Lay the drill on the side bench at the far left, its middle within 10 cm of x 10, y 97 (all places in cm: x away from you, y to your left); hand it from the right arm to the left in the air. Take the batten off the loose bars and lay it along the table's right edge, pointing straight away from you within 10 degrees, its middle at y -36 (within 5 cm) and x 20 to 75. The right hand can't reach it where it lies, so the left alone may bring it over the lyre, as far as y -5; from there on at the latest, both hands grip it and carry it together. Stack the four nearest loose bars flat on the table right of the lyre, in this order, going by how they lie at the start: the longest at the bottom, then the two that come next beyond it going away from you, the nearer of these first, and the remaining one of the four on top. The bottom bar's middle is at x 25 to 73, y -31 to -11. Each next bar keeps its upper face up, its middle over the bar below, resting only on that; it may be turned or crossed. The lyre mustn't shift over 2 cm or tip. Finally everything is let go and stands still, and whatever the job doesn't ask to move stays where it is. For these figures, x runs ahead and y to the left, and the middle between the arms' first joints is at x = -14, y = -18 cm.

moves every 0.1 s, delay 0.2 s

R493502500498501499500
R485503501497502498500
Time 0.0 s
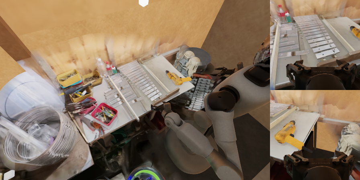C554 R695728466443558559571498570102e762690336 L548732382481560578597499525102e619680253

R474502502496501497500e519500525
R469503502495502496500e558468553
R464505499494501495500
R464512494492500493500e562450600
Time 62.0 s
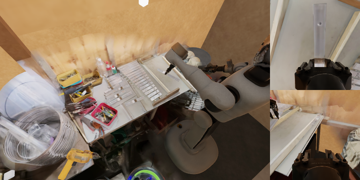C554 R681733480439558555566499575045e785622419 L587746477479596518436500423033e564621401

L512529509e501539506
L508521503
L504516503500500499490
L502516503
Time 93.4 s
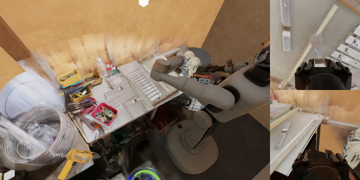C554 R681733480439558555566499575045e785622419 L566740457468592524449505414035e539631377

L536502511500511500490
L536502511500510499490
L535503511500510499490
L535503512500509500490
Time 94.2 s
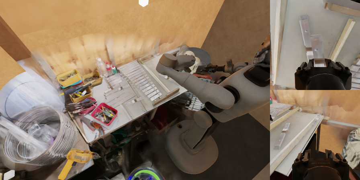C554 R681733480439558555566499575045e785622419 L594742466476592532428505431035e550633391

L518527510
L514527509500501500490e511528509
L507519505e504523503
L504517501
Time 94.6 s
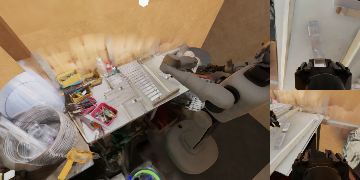C554 R681733480439558555566499575045e785622419 L603750471477592533425505434035e557639398

L503515503
L503517501
L501513501e500516498
L501511501e498517497
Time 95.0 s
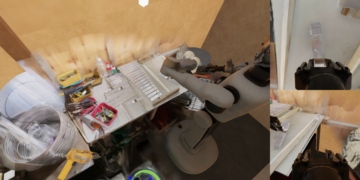C554 R681733480439558555566499575045e785622419 L605757472478592533425505434035e558646399

L501510499
L500508499
L500507500
L500508500
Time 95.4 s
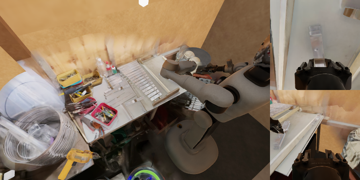C554 R681733480439558555566499575045e785622419 L605761472477592533425505434035e559651398

L501508500e499512497
L501508500e499513496
L501505499499500499514
L500502500499500499512
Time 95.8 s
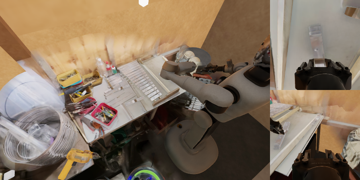C554 R681733480439558555566499575045e785622419 L605763472477592533425505434035e559653398

L500501500500500500510
hold
hold
L501501499
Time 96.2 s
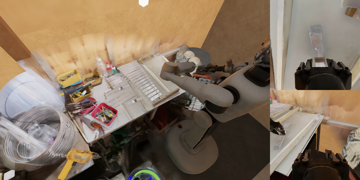C554 R681733480439558555566499575045e785622419 L605764472478592533425506434045e558654397

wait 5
L498490498
L496479497
L488468495500497499500
L482465491500496499500
L473467486500494500500
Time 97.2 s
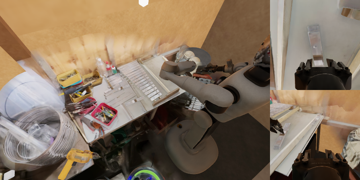C554 R681733480439558555566499575045e785622419 L603759471478592532425505434045e556651396

L469470481500493499500
L469477480500492499500
L471483482500491499500
L483490488500494499500
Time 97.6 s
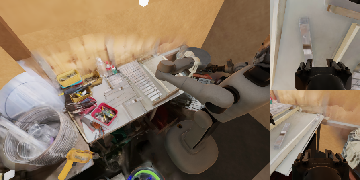C554 R681733480439558555566499575045e785622419 L592747464476592529432505427045e547644389

L480493488500493500500e491487488
L475495484500491499500e489486486
L468497482500489499500
L470499481500488499500
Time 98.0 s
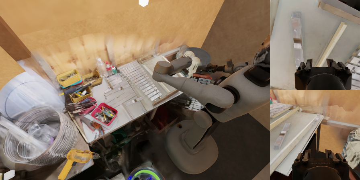C554 R681733480439558555566499575045e785622419 L583744458474593526440505420045e542641382

L472499481499488499500
L471498481499488499500
L470498482500488499500
L471498481500488499500e490491481
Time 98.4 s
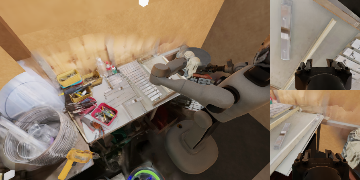C554 R681733480439558555566499575045e785622419 L571744450472594520455505411045e536639374

L471498481499488499500e492490482
L470497483499489500500
L469498482499488500500
L469498481500488499500
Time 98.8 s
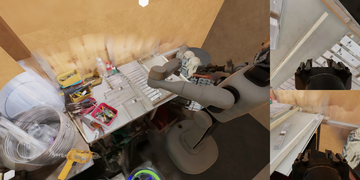C554 R681733480439558555566499575045e785622419 L559743442470594514470505405045e532636366

L469499481500488499500
L470499482500488499500
L470498482499488499500
L469498481499487499500e495493482
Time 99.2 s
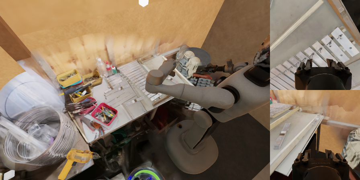C554 R681733480439558555566499575045e785622419 L547743435470595508486504401045e529636358

L469498482500487500500e496493483
L468498483500488500500
L469498482499488499500
L468498482499488499500
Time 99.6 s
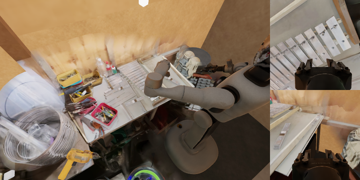C554 R681733480439558555566499575045e785622419 L535743427470595502503503400045e527635350

L469500482500489500500
L469503482500489500500
L471507482500491499500
L470511483500492499500
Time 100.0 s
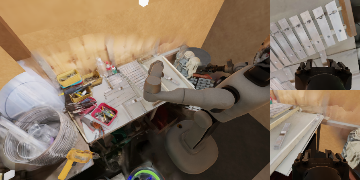C554 R681733480439558555566499575045e785622419 L524743419472596496519501402045e525635343

L471514483499494500500e499501491
L474514485499495500500e499500493
L482508490500496500500
L484506492500497500500
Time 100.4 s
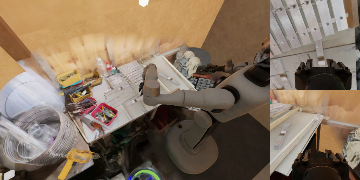C554 R681733480439558555566499575045e785622419 L513748413474596493528500404045e524636339

L486507492500498500500
L485507492500497501500
L488506493
L492504496
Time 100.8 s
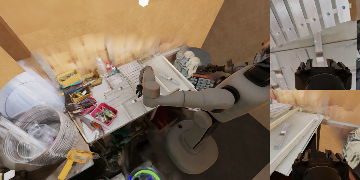C554 R681733480439558555566499575045e785622419 L507751409474596491531500405045e524637337

L493503496500498500500
L494502497
L493502497
L493503497
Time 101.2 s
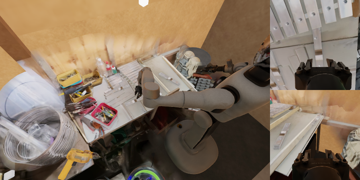C554 R681733480439558555566499575045e785622419 L504753408474596491533500406045e524638336

L493503496500498500500
L493503496
L495501498
L497500499
